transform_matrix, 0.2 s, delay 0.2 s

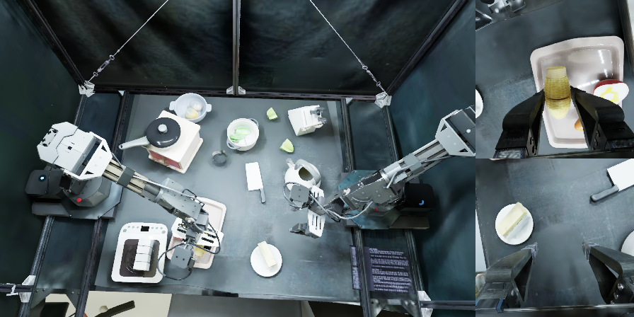R -93 -198 91, -7 56 -82, 96 -17 -20, 62. L -170 80 51, -23 -2 -97, 31 95 -9, 33. Camera -320 -19 1040, 41 0 -91, 3 -100 2
right matrix: 0.257 0.964 -0.070 -0.093 0.809 -0.174 0.562 -0.198 0.529 -0.201 -0.824 0.091; gripper: 0.062
left matrix: -0.922 0.308 -0.234 -0.170 0.321 0.947 -0.020 0.080 0.215 -0.094 -0.972 0.051; gripper: 0.033

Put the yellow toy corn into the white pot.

right matrix: 0.257 0.964 -0.071 -0.093 0.808 -0.174 0.562 -0.197 0.529 -0.202 -0.824 0.091
left matrix: -0.977 -0.002 -0.215 -0.079 0.021 0.994 -0.103 0.050 0.214 -0.105 -0.971 0.101; gripper: 0.021
